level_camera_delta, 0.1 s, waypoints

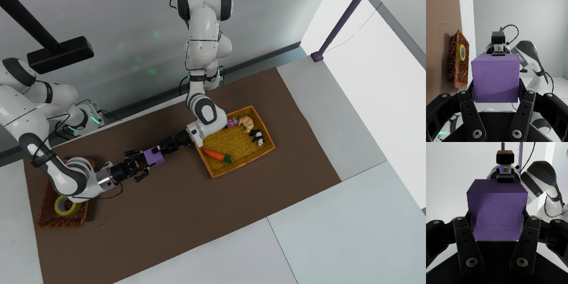R -266 908 200, 89 0 45, -45 -1 89, 56. L -248 911 222, -87 0 -49, 0 -100 0, 64. Camera 1204, 0 96 29, 100 0 0

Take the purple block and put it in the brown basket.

R493501497498500500459 L508501504500500500524
